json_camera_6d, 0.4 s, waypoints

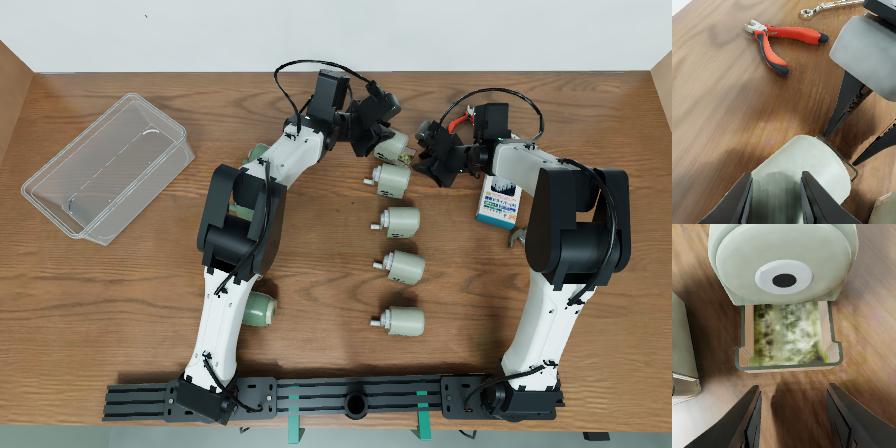R 195 -142 875, -60 -8 80, 51 -81 29, 33. L 112 -203 826, 81 -10 58, 35 87 -35, 25. Camera 795, -1 -35 -94
{"right": {"position": [0.195, -0.142, 0.875], "rotation": [-0.622, -0.581, -0.526, 0.507, -0.810, 0.295], "gripper": 0.033}, "left": {"position": [0.112, -0.203, 0.826], "rotation": [0.465, -0.488, -0.738, 0.353, 0.867, -0.352], "gripper": 0.025}}

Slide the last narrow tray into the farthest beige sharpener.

{"right": {"position": [0.184, -0.146, 0.874], "rotation": [-0.614, -0.572, -0.544, 0.495, -0.816, 0.300], "gripper": 0.032}, "left": {"position": [0.106, -0.187, 0.851], "rotation": [0.501, -0.525, -0.688, 0.371, 0.849, -0.377], "gripper": 0.025}}
